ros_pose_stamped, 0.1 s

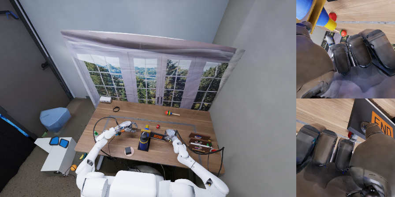R 512 -207 117, 13 25 -96, -97 24 -6, 6, tips -39 -160 222, -38 -175 222, -17 -148 123, 4 -150 118, 19 -160 112. L 553 86 148, -11 -76 -64, 99 -14 -1, 34, tips -70 138 224, -70 182 224, -34 144 124, -13 145 122, 3 152 113. Camera -98 -29 1280, 69 1 -72, 5 -100 4
right_pose: {position: {x: 0.5122, y: -0.2075, z: 0.1165}, orientation: {x: -0.612, y: 0.778, z: 0.060, w: 0.129}}
right_gripper: {position: 0.0064}
right_thumb: {thumb_x: -0.0389, thumb_y: -0.1605, thumb_z: 0.2219}
right_index: {index_x: -0.0380, index_y: -0.1754, index_z: 0.2224}
right_middle: {middle_x: -0.0166, middle_y: -0.1485, middle_z: 0.1227}
right_ring: {ring_x: 0.0037, ring_y: -0.1499, ring_z: 0.1177}
right_little: {little_x: 0.0190, little_y: -0.1601, little_z: 0.1120}
left_pose: {position: {x: 0.5531, y: 0.0856, z: 0.1480}, orientation: {x: 0.683, y: 0.596, z: -0.320, w: 0.276}}
left_gripper: {position: 0.0342}
left_thumb: {thumb_x: -0.0699, thumb_y: 0.1377, thumb_z: 0.2243}
left_index: {index_x: -0.0696, index_y: 0.1820, index_z: 0.2245}
left_middle: {middle_x: -0.0343, middle_y: 0.1438, middle_z: 0.1243}
left_ring: {ring_x: -0.0128, ring_y: 0.1454, ring_z: 0.1222}
left_little: {little_x: 0.0034, little_y: 0.1523, little_z: 0.1133}

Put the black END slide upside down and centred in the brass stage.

right_pose: {position: {x: 0.5123, y: -0.2018, z: 0.1204}, orientation: {x: -0.616, y: 0.775, z: 0.062, w: 0.129}}
right_gripper: {position: 0.0000}
right_index: {index_x: -0.0379, index_y: -0.1751, index_z: 0.2223}
right_little: {little_x: 0.0189, little_y: -0.1602, little_z: 0.1119}
left_pose: {position: {x: 0.5530, y: 0.0856, z: 0.1478}, orientation: {x: 0.683, y: 0.596, z: -0.320, w: 0.275}}
left_gripper: {position: 0.0363}
left_thumb: {thumb_x: -0.0698, thumb_y: 0.1381, thumb_z: 0.2242}
